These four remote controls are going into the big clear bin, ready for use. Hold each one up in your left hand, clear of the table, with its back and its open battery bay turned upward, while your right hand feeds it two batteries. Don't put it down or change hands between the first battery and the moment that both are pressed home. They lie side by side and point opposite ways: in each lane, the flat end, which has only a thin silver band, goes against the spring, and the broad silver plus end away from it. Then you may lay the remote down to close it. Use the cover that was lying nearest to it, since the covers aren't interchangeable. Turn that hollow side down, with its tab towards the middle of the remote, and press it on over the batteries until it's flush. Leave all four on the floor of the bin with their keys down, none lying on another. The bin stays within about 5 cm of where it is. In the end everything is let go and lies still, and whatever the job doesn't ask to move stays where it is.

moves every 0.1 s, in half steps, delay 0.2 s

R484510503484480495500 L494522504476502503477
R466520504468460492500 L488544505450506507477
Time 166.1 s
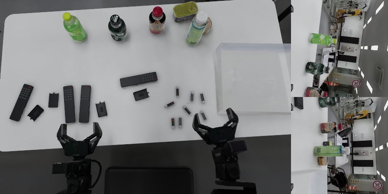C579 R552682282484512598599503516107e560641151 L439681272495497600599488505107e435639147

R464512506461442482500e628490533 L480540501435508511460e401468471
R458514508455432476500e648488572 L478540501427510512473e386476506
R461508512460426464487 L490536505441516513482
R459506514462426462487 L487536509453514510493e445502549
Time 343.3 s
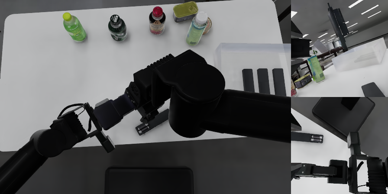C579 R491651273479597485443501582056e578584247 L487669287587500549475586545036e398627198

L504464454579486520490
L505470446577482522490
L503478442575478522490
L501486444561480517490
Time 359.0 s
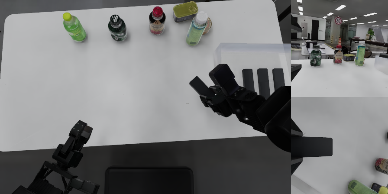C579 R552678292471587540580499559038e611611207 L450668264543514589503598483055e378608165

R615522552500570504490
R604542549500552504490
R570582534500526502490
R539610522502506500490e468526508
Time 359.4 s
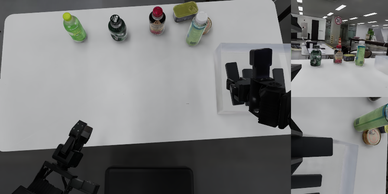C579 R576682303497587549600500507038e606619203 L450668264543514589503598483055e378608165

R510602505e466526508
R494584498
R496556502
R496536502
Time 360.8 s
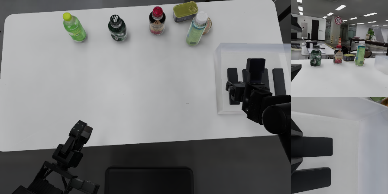C579 R584708307500587550600500500038e598625206 L450668264543514589503598483055e378608165

R500498502500500500510
R500498500500502500507
hold
hold
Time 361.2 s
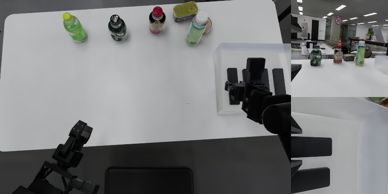C579 R584708307500587550600500500046e598625206 L450668264543514589503598483055e378608165

hold
R498462498
R496422500
R500386508
R498372506
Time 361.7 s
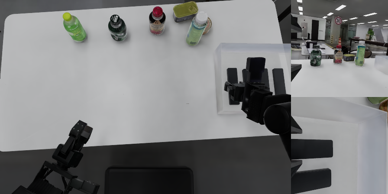C579 R582704306500587549600500499047e599624205 L450668264543514589503598483055e378608165

R498386506
R500406508
R502448506
R506480508
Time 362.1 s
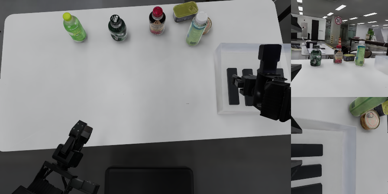C579 R581681306500587549600500500047e603621205 L450668264543514589503598483055e378608165

R506498502
R504498500
R504498500
R504498500
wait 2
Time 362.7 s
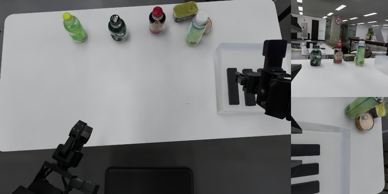C579 R581677307500587550600500499047e604620205 L450668264543514589503598483055e378608165

hold
hold
hold
hold
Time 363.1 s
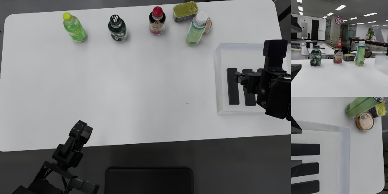C579 R581677307501587550600500499047e604620205 L450668264543514589503598483055e378608165

hold
hold
hold
hold
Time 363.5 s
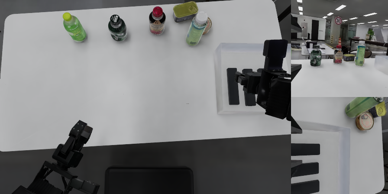C579 R581677307501587550600500499047e604620205 L450668264543514589503598483055e378608165

hold
hold
hold
hold
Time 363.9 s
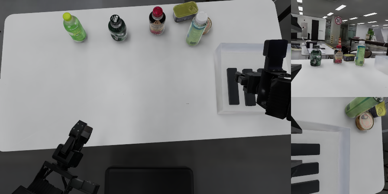C579 R581677307501587550600500499047e604620205 L450668264543514589503598483055e378608165

done
